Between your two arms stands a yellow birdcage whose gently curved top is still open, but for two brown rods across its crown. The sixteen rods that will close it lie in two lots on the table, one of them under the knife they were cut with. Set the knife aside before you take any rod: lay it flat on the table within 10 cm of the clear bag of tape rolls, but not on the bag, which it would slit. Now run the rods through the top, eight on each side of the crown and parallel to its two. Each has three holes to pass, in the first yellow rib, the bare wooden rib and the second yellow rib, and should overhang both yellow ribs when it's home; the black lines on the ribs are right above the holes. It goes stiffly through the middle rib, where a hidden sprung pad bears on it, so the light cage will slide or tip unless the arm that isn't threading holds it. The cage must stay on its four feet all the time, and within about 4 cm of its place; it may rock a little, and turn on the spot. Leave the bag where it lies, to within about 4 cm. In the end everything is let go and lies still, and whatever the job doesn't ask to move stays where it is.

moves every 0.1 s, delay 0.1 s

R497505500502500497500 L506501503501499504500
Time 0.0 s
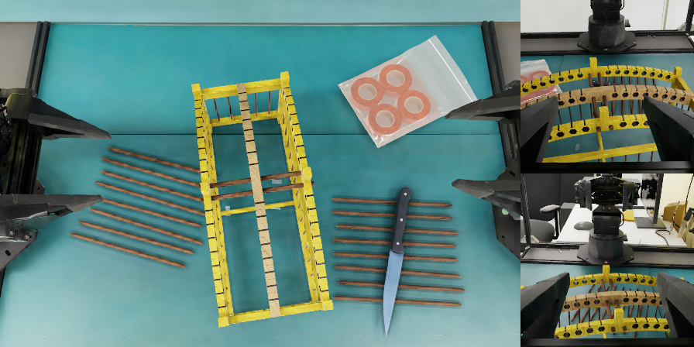C573 R546596283400495501501494600061 L462605283600507500500502400062

R494511501505500493500 L512502506501498508500
R488525500512499484500 L526501513503496518489
R483535501517499477500 L537501522505495527489
R483542501521497472494 L548499523507499530490
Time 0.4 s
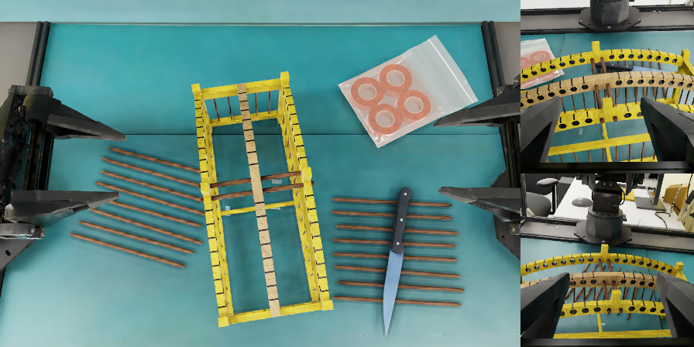C573 R544602283400508501499484599061 L467608285597523502501505400055

R489528501515497481494 L539495515504502520495
R491529499515495479500 L547491511502507520500
R493535497518491475500 L561487504502517519500
R495546496520488468500 L572485500502525517500
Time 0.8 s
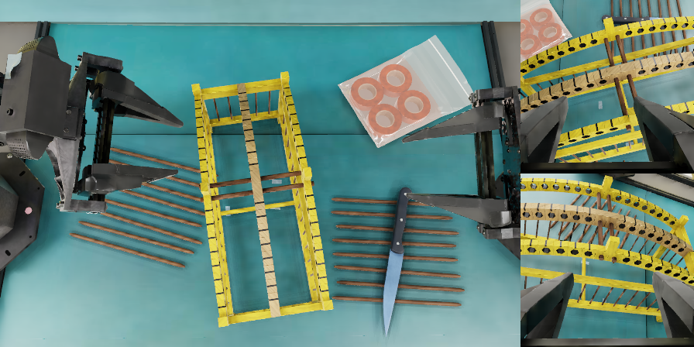C573 R541616284407537503488463592056 L483610290585553500491514401048

R501546495517486467494 L573480495497532508494
R505544496517485467494 L572478491494537501494
R511541497516483467494 L559489493490539498493
R514538496516480467500 L548500496488539498495
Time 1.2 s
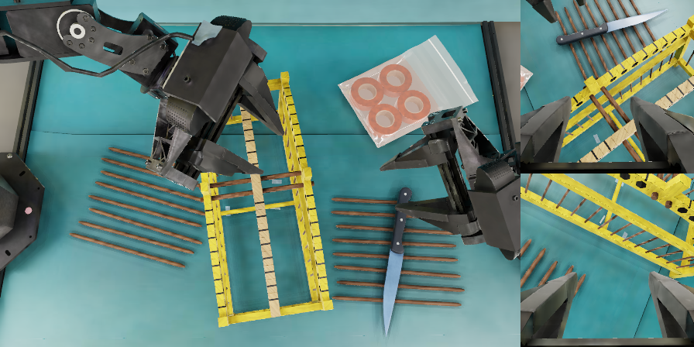C573 R542634283430571501454454576050 L508609287569564467449511415042

R518534495513478468495 L530513503485539498494
R520530495511477468500 L516520507483539499500
R523526495508477468495 L504519514481536496495
R524523495506476468500 L496516518480535493500
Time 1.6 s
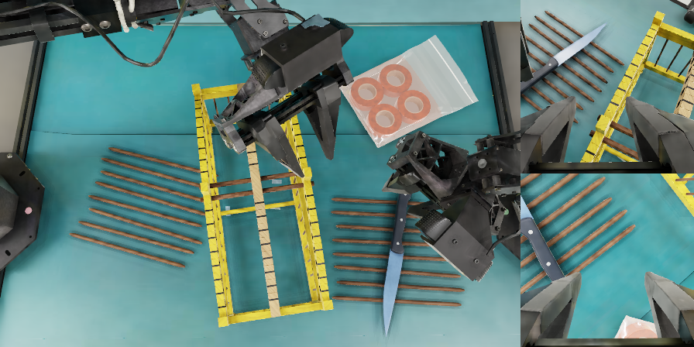C573 R550648283465594500420470552044 L518621287541557428415496448035

R521522495504478473500 L491507519482528490500
R518521494502481477500 L489502519484522489500
R512526496500489486500 L491493515488514490500
R508532497500494493500 L492488511492510491500
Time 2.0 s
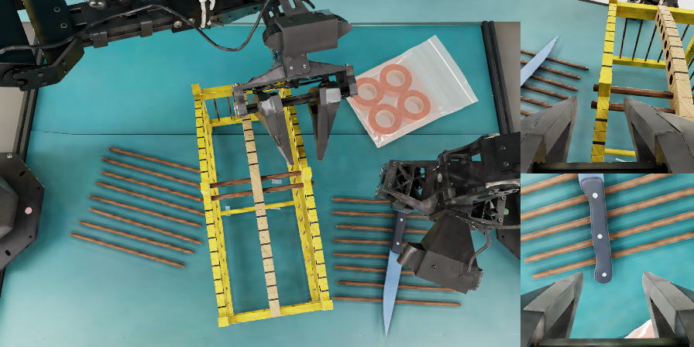C573 R558657282497600500404497529042 L516631292516538409402493480033

R505528498 L496483506496505493500
R505521498 L498481504498502494500
R504510498 L499479503499500495500
R503504497 L499479503499500495500
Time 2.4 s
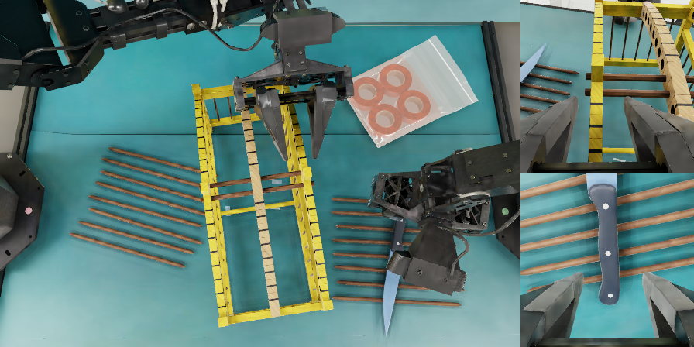C573 R559666282501600500403501526042 L515632294511533406401494486033

R504501498 L499479504500500495500
R503500498 L499479504500500495500
R502499498 L499482503500500496500
R503499498 L499485502500500496500
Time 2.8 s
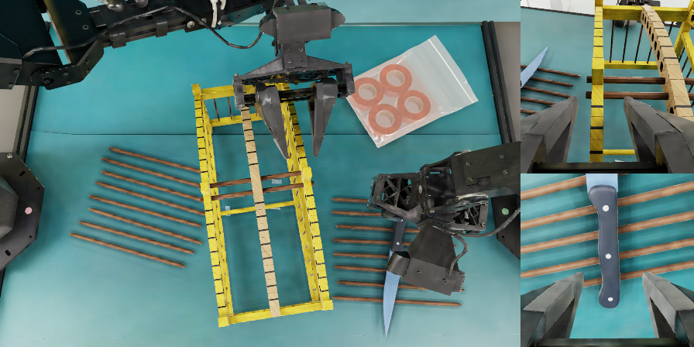C573 R559667282501600500403501526042 L515631294512532406401496486033

R502499498 L500487500501500497500
R501498499 L499491500
L500495499
hold
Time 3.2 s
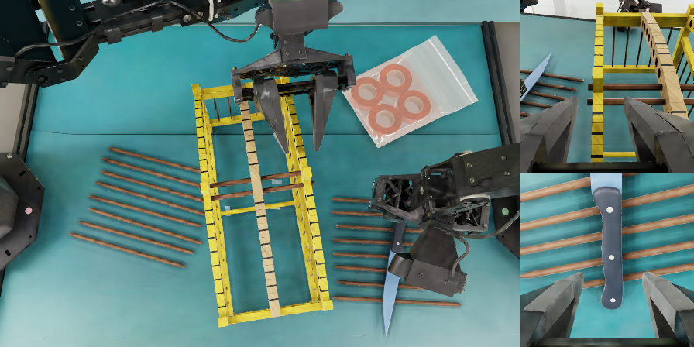C573 R559667281501600500403501525042 L515628295513532406401498486033

hold
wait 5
R500506501 L501503494
R500512500 L503507488
R500518501 L504511480500500500500
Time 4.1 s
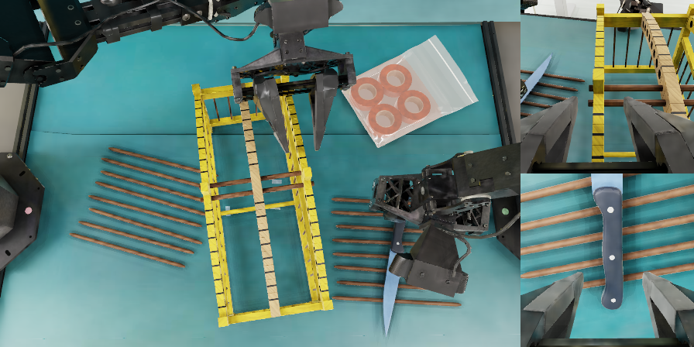C573 R559668281501600500403501525042 L515627295513532406401499486033

R501521501 L504515475
R501519501500501501500 L504512477
R501518502 L502510481
R501512502 L501506489
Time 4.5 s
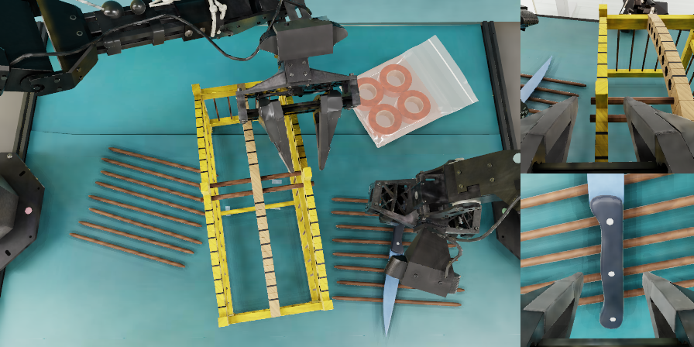C573 R559674281500600500403500525042 L517630288513533406401499486033

R501506502 L500503494
R502503501500501499460 L499503496499500500468
R502502501500501499460 L499502497498500500468
R501502501500501499473 L499503497499500500482
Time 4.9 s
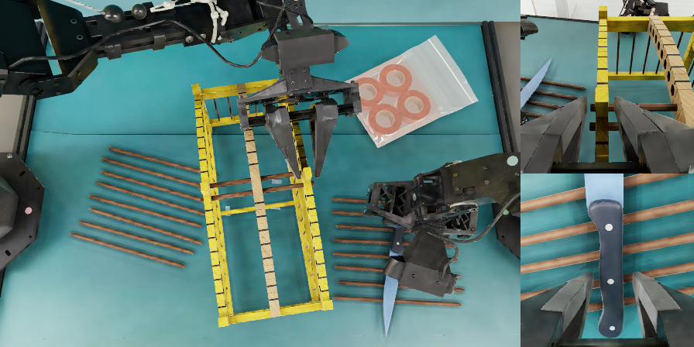C573 R559676281499600500403499525022 L517631287513533406401500486014

R501502501500501499484 L499503497499500500492
R501501501500501500484 L500503497499500501492
R501501501500501500484 L500503499499500501492
L500503499
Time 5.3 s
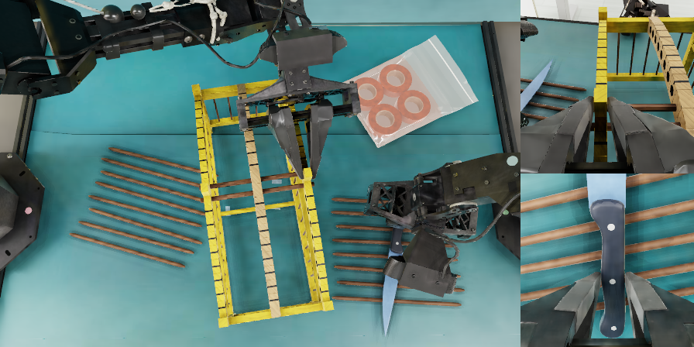C573 R559676281499600500403499525017 L517631287514532406401500485009

L500503498
L500503498
L500502498
R501492501 L500502499
R500483501 L499503499
R503475506500504500490
R504469511500507501490 L500503499
R512476526500519502490 L500505500
